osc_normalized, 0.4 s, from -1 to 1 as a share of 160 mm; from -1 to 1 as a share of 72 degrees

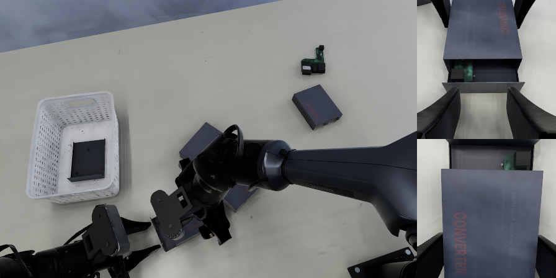R 218 4 24, -3 19 -98, 97 22 1, 74. L 195 106 22, 16 -77 -61, -98 -21 1, 40. Camera 66 21 620, 45 -12 -88, -25 -97 0

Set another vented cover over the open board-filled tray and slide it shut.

[0.017, -0.017, -0.004, 0.008, -0.003, 0.004, -0.24, 0.018, -0.011, -0.004, 0.000, -0.004, 0.012, 0.20]
